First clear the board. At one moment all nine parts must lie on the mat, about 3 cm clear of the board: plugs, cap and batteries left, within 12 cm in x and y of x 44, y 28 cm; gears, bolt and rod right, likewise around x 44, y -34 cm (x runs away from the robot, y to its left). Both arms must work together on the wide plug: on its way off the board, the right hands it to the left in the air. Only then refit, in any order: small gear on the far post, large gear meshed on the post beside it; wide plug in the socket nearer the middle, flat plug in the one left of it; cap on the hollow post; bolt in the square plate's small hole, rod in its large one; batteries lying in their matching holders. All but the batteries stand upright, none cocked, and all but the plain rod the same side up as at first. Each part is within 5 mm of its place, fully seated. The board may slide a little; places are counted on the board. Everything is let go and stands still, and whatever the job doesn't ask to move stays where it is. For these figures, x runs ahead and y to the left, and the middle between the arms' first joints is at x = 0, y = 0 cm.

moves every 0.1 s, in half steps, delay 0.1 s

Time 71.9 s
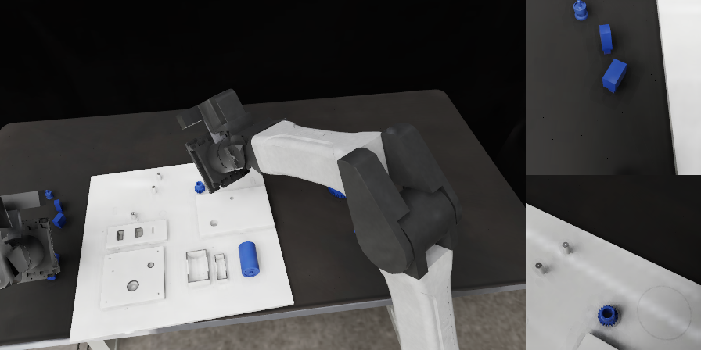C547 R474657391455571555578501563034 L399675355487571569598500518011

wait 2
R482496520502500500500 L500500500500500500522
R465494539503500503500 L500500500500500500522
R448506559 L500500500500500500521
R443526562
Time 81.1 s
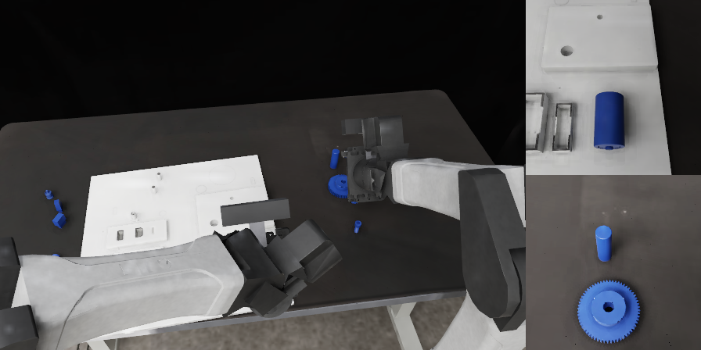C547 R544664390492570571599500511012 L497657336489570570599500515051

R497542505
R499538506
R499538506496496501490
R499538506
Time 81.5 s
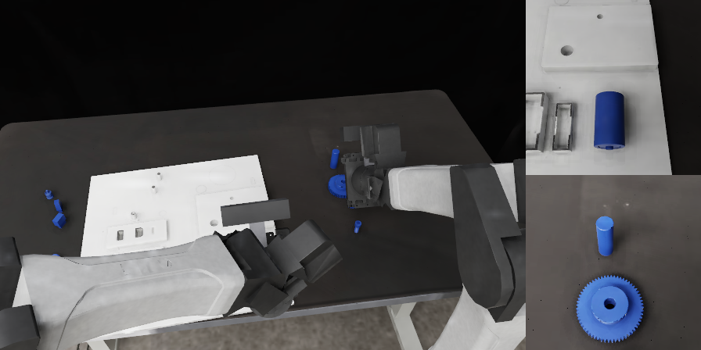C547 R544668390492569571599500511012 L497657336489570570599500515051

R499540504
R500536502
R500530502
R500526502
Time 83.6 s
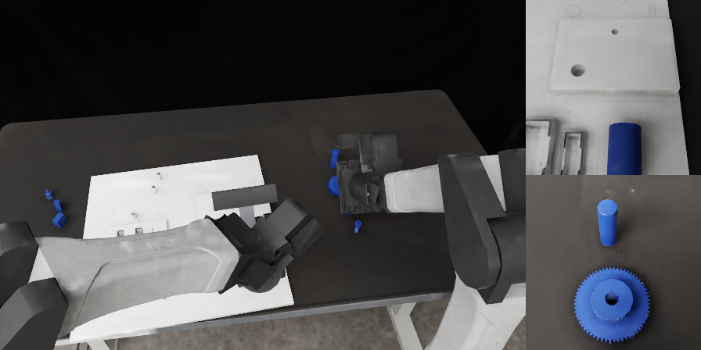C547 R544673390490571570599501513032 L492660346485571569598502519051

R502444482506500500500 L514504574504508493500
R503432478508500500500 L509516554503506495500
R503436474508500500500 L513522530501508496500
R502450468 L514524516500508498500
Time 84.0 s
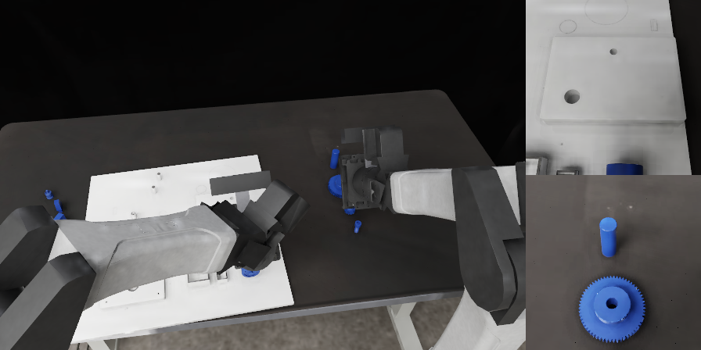C547 R544666389490567573599501513032 L491663356486570570598501519051

R503464466500500500500 L508530508498506500500
R503472470 L503532503
R503480472 L504526501
R502486478500500500500 L504522501
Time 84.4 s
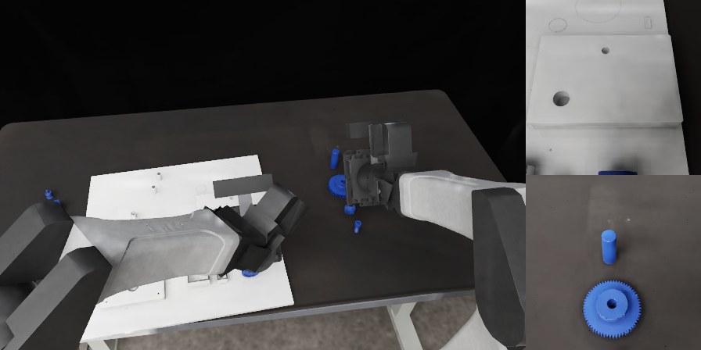C547 R544660387489565575599501513032 L492667357487570570599500517051

R499488479 L506522501
R499488481504500501500 L504524501
R497484489508500500500 L504526501
R498480493510500501500 L502524500
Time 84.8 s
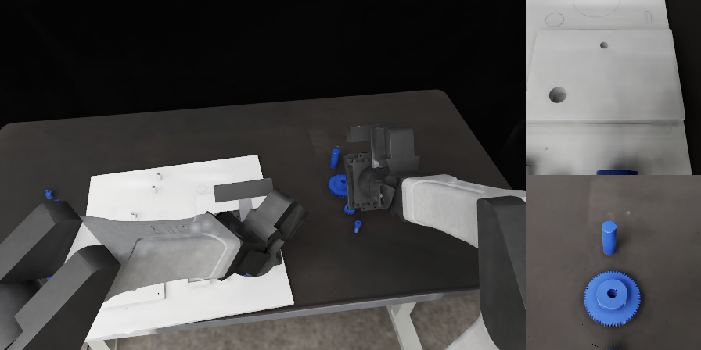C547 R545661384490566574599501513032 L492669357488570571599500517051

R498478500510500501500 L504516501
R497474503510500501500 L504510501
R497474505508500500500 L504508501
R497476505508500500500 L504508501
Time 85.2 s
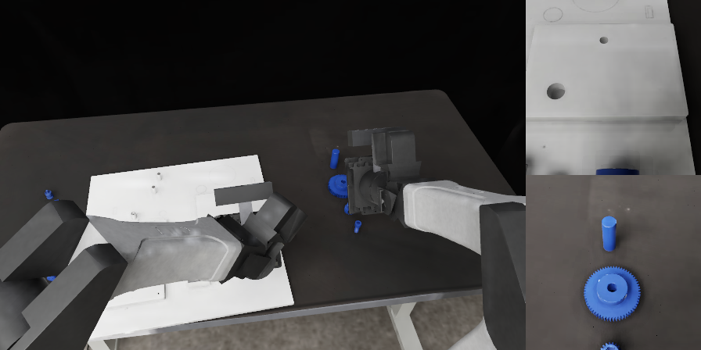C547 R545661383489565575599501513032 L492671357488570571599500517051

R497480503506500501500 L502508500
R499488504 L500508498
R500496502 L500504500
hold
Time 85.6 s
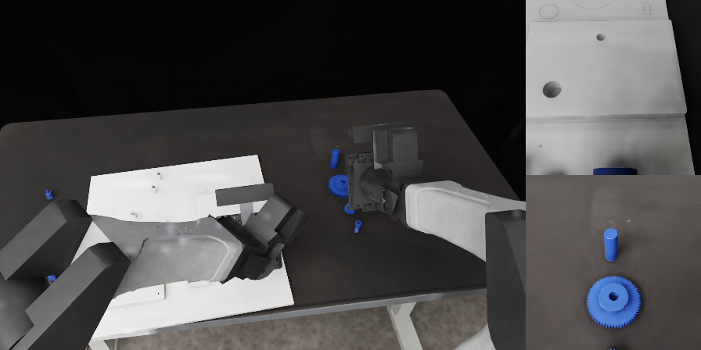C547 R544658383489563577599501514032 L492672357489570570599500516051

hold
hold
hold
hold
L500498500500500500460
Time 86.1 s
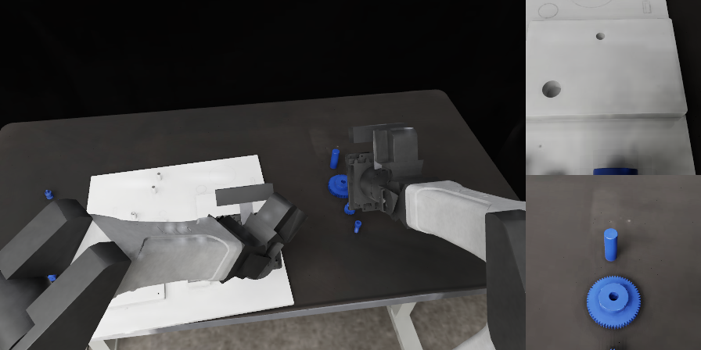C547 R544658383489563577599501514032 L492672357489571570599500516051

L500500500500500500460
L500500500500500500462
L500500500500500500471
L500500500500500500471
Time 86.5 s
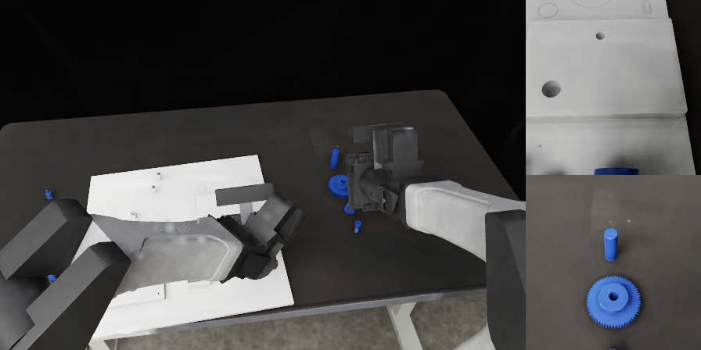C547 R544658383489563577599501514032 L492672357489571570599500515030

L500500500500500500471
L507460506503500497490
L512418511508500492490
L495384511508500494490
L477356511508500492490
L445384507507500496490
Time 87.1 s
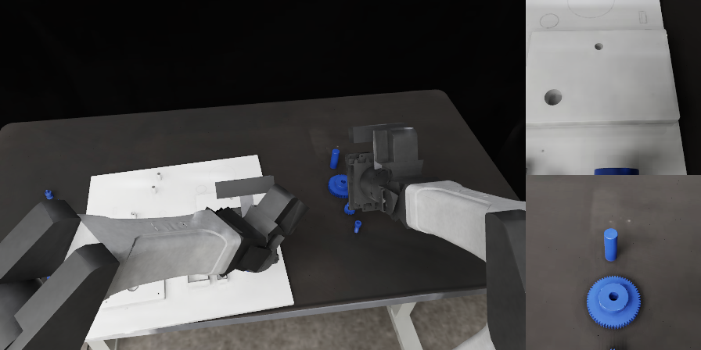C547 R544658383489563577599501514032 L492665358490570571599499515030

L419432500
L405482492496502507490
L423510485492504508490
L432504491495504505490
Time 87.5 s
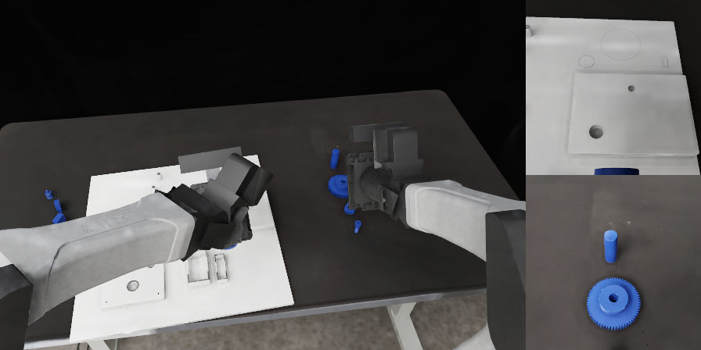C547 R544658384489562577599501514032 L480655360489569572598497518030

L436488500
L426476506507506498490
L448472510509504496490
L450476510509506498490
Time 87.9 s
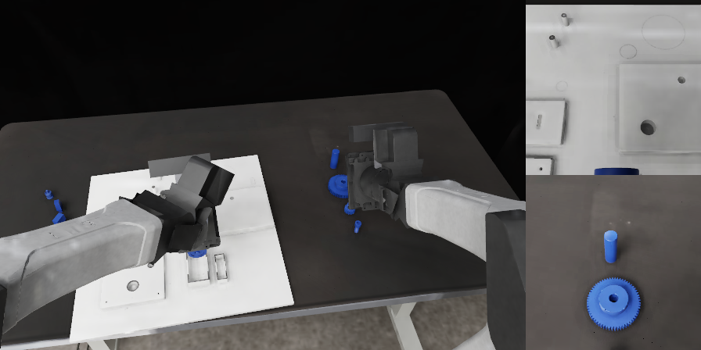C547 R544658384489562577599501514032 L467657358486571569598501519030

L448478511509506498490
L432482509507506498490
L446480511507504498490
L448478511509506498490
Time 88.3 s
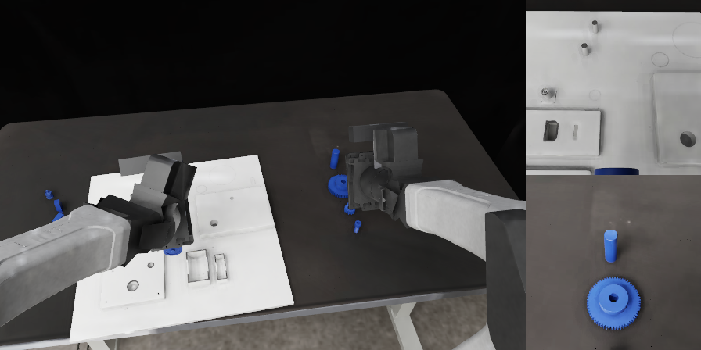C547 R544658384489563577599501514032 L456657359486571569598501520030

L448478511509508498490
L432480509508508500490
L446478509508506500490
L450478510508508500490
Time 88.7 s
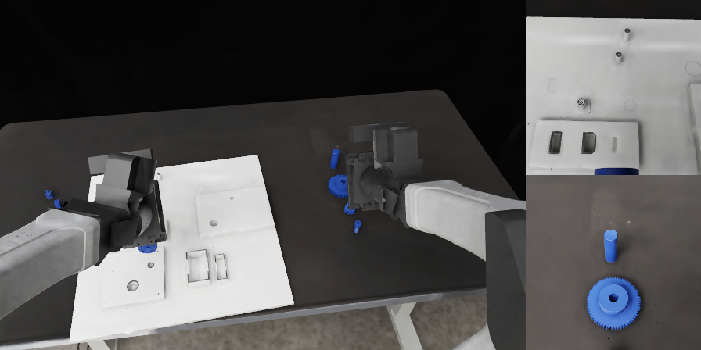C547 R544658384489563577599501514032 L445657361486571569598500520030

L448480511508508500490
L431482511508508500490
L446482509508506502490
L450480512508508502490
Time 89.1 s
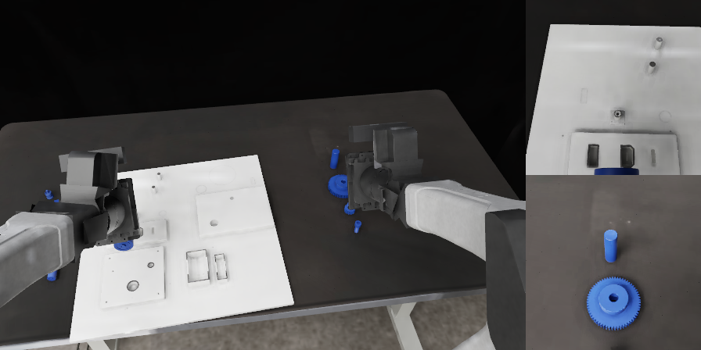C547 R544658384489563577599501514032 L434657362485571569598500521030

L449478516508510502490
L433478522508508502490
L443478521508504502490
L445482523506506501490
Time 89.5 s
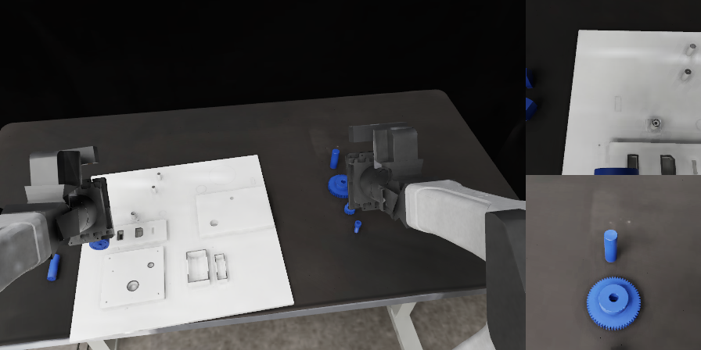C547 R544658384489563577599501514032 L423658362485571569598500521030

L442480525508508502490
L429480527508508502490
L442478525507506504490
L444476527507508504490
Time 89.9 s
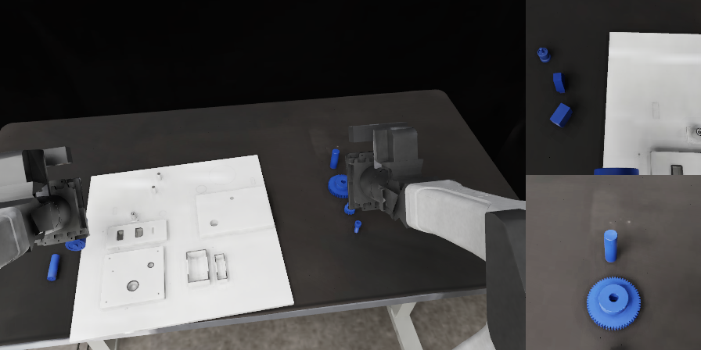C547 R544658384489563577599501514032 L412659363485572568598500521030

L441474528509508504490
L425474528510508502490
L439476522507504504490
L441484522507506504490
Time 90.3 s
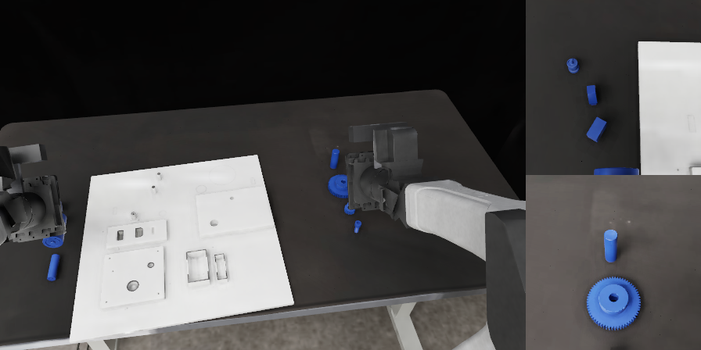C547 R544658384489563577599501514032 L401659364485572568598500521030

L441490522507508504490
L428496525507508504490
L438514517505504503490
L463522515507506504490
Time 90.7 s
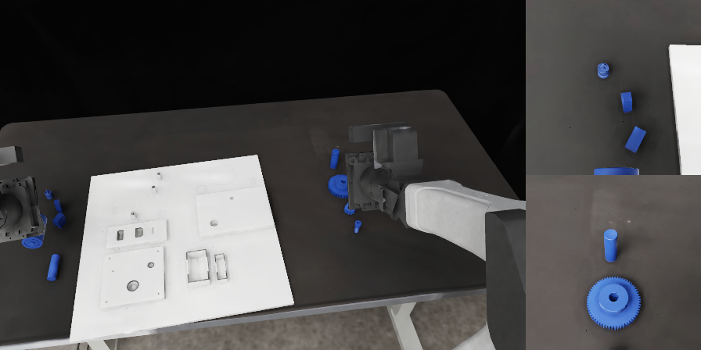C547 R544658384489563577599501514032 L391661365486572568598500521030

L488526515507506504490
L500528515506508501490
L500528508
L500518508
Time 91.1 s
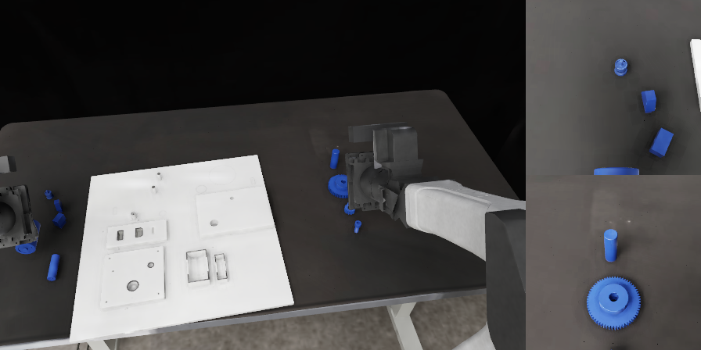C547 R544658384489563577599501514032 L387667366487572569598500519030

L500512506
L500510508
L500512506
L501516504
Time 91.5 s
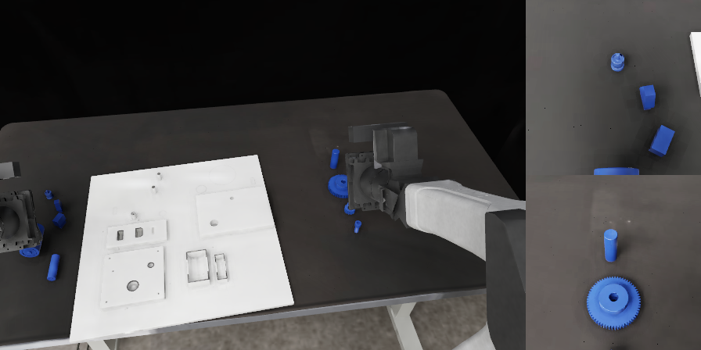C547 R544658384489563577599501514032 L387670366488571569598500518030

L501516504
L501512504
L499506504
L499500504
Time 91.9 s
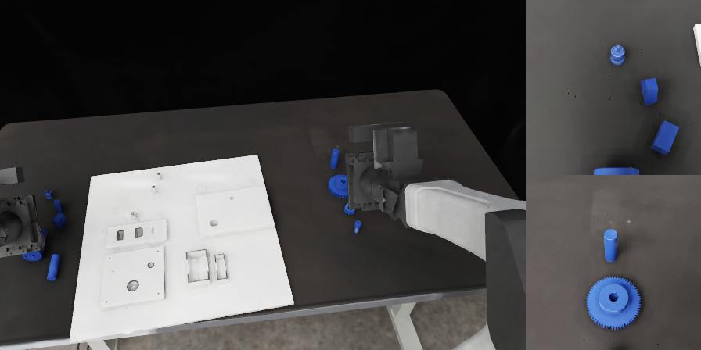C547 R544658384489563577599501514032 L387673366488571569598500518030

L501498504
hold
hold
hold
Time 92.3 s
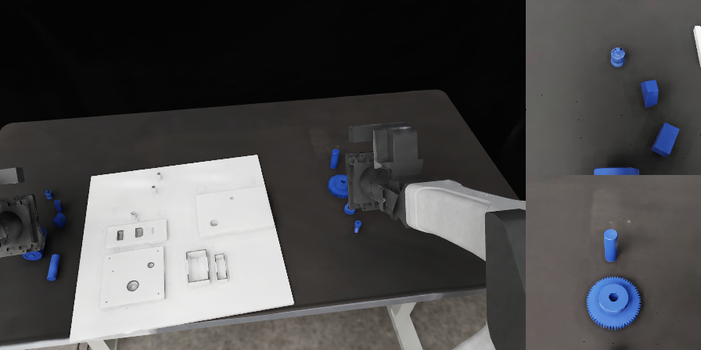C547 R544658384489563577599501514032 L387673367487571570598500518030

hold
hold
hold
L502500500500500500523
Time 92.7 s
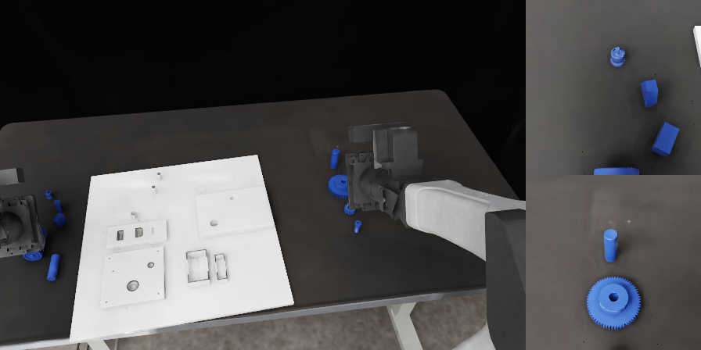C547 R544658384489563577599501514032 L387673367487570570598500518030

L500500500500500500523
L500500500500500500522
hold
hold
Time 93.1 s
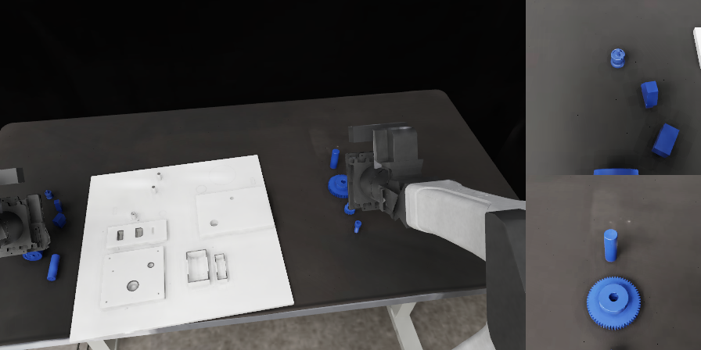C547 R544658384489563577599501514032 L387673367487570570598500518052

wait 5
L501472490502498500500
L501446482503498503500
L510418459
L515396442
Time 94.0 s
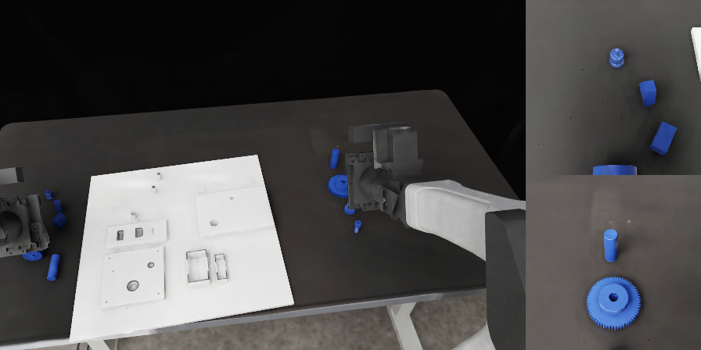C547 R544658384489563577599501514032 L388670366487570570598500518051

L535410410
L556438384
L575484368491502496500
L579512369487502493500
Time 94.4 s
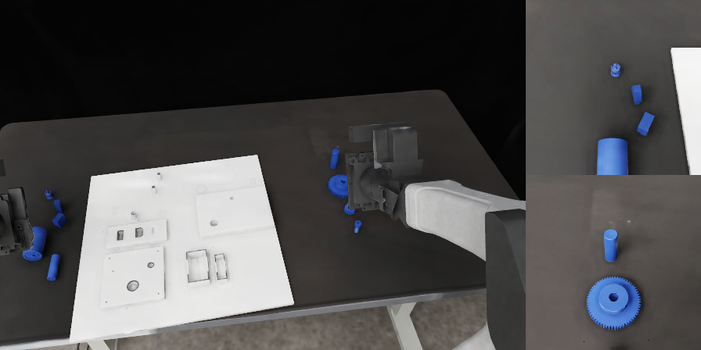C547 R544658384489563577599501514032 L392655354484565574598503519051

L564536394485502492500
L551548414485500492500
L528538447489500493500
L516520471493500496500
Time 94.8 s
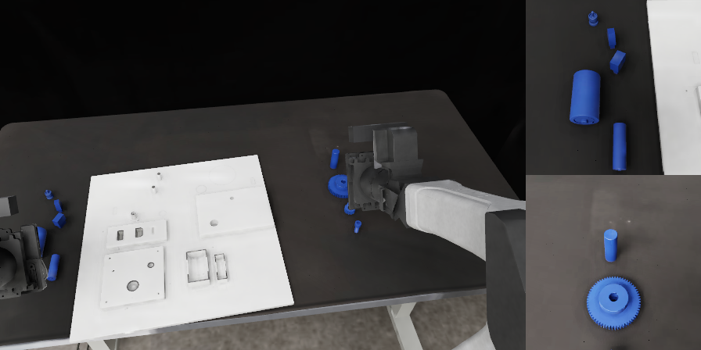C547 R544658384489563577599501514032 L402659339487569571598501518051

L503500488
L499492496
L499492496
L501492496
L501492496
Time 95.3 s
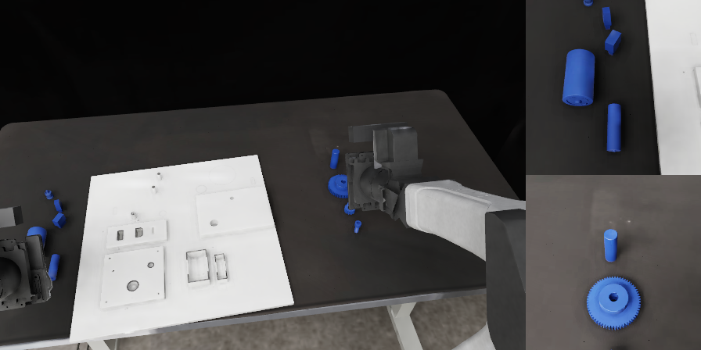C547 R544658384489563577599501514032 L403661336488571570598500517051

L500494498
hold
hold
hold
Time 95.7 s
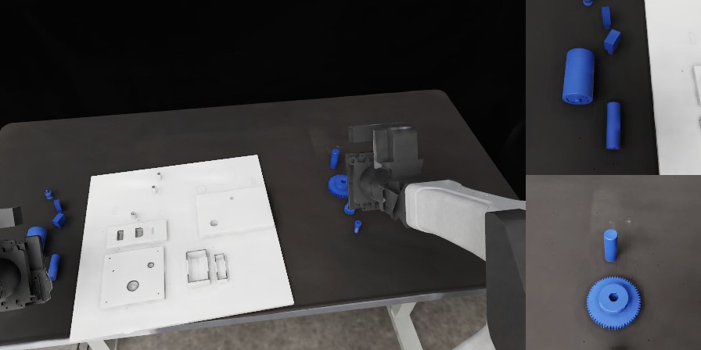C547 R544658384489563577599501514032 L404661336488571569598500517051

L498496501
L497496503
L497496503
L497496503
L497496503
L497496503
L499496504
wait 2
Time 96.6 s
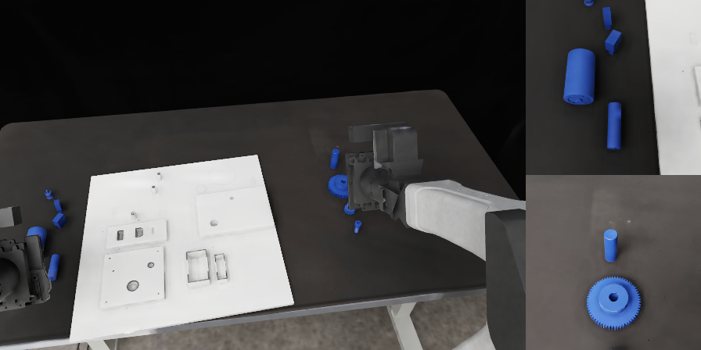C547 R544658384489563577599501514032 L403661336487571569598500518051

hold
hold
R498494522502500499518 L495496519502500500479
R497490545504502499518 L490492541504500501479
R494494573504502499509 L484498564504500501491
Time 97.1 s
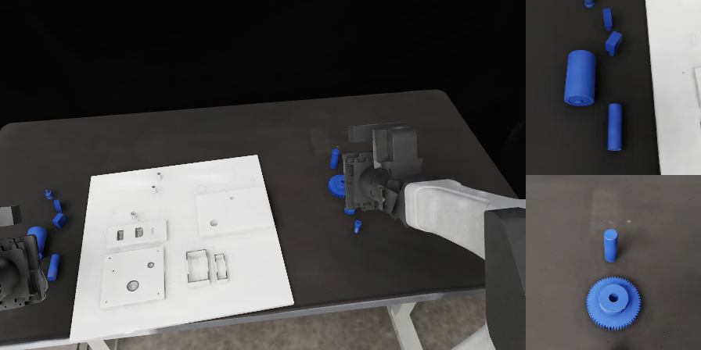C547 R544658385489563577599501514048 L403660337487571569598500518030

R492498587506502501500 L484506579504500501510
R495498575506502501500 L487508567
R495502575508502502500 L485514566505498503500
R492502579508502502500 L485518566505496503500
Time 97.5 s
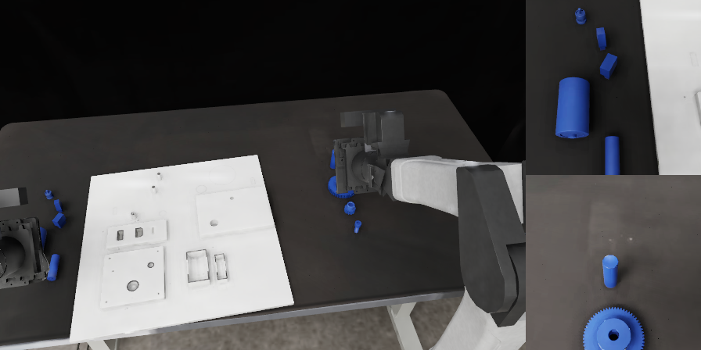C547 R543661395489564576599501514051 L401662346490571569599499514029

R494504581510502502500 L485522568506496501500
R497516559508502502500 L490530547504496501500
R500524533506502501500 L493532527504494501500
R501528519 L497532514504494501500
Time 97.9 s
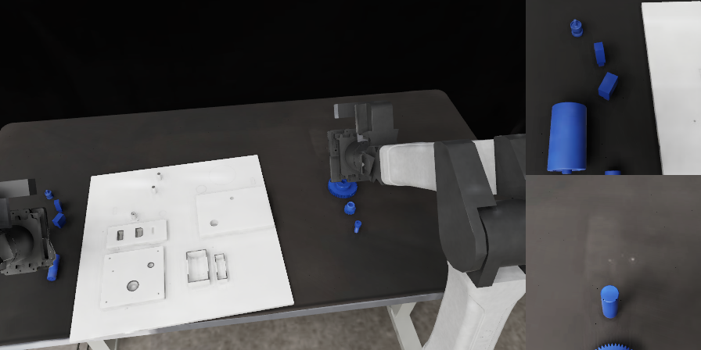C547 R541664405489564576599501514051 L400666354491571570599500514029

R502526517 L500536506
R502522515 L505540497
R503514511 L506536493
R505516505 L506534493
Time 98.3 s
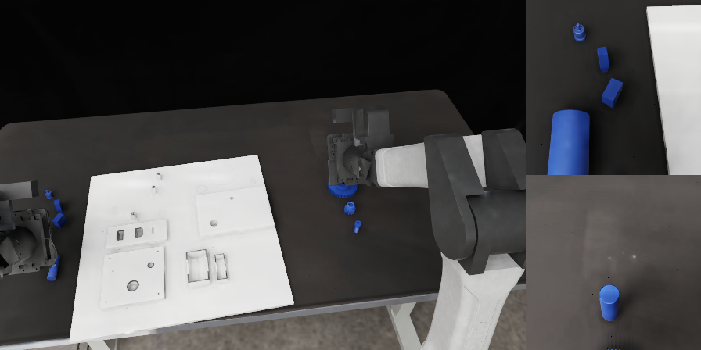C547 R541668407489564576599501514051 L399669356489570571599500514029

R504520501 L505532495
R504526499 L506536493
R505532495 L509538490495496497500
R505530495 L509538490495496497500
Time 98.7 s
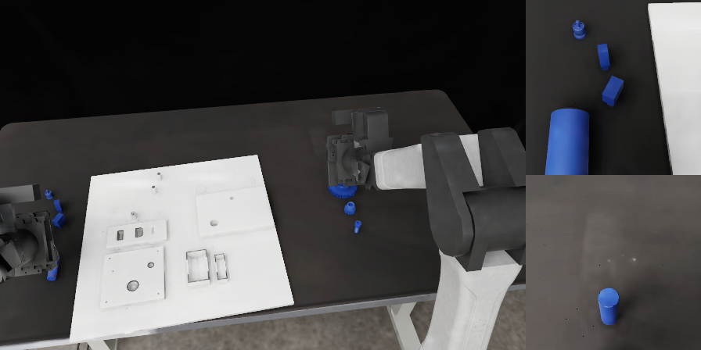C547 R541669407489563577599501514051 L399671356489569572599500514029

R505522497 L509532490494496499500
R504514499 L507526489
R504508499 L507524489
R504508499 L507522489
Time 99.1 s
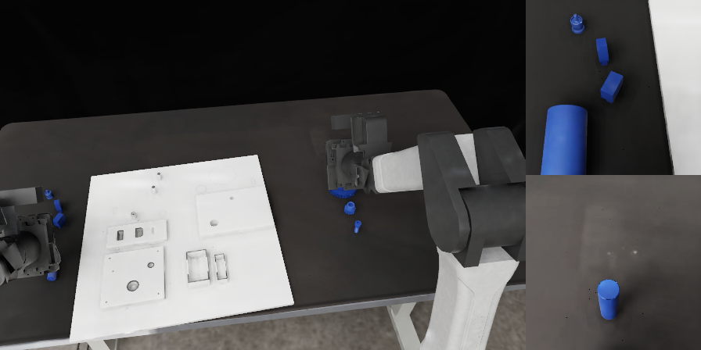C547 R541672407489563577599501514051 L399672357489570571599501515029

R505508497 L507522489
R505508497 L507522489
R502506499 L507520489
L504514493
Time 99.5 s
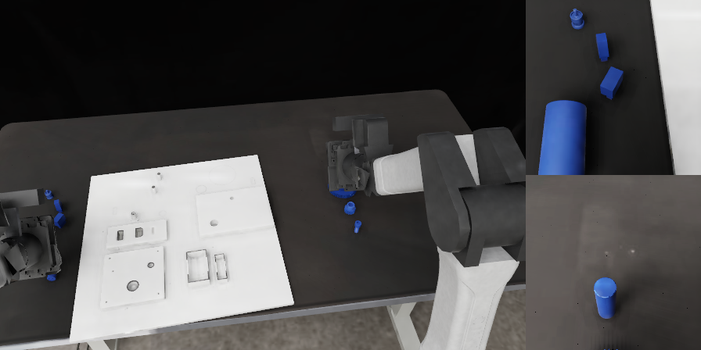C547 R542672407489562578599501513051 L399674356489570570599501515029

L500504498
hold
hold
hold
